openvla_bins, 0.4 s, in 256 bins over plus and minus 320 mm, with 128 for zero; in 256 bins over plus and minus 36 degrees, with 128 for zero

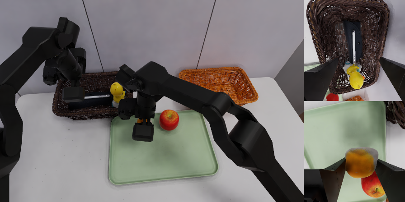R -25 81 657, -8 59 80, 8 -80 59, 47. L -249 -63 669, -1 34 94, -9 -94 34, 85. Camera 667, 0 -59 -80

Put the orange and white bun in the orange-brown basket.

129 124 120 130 126 129 121 128 128 128 128 128 128 255
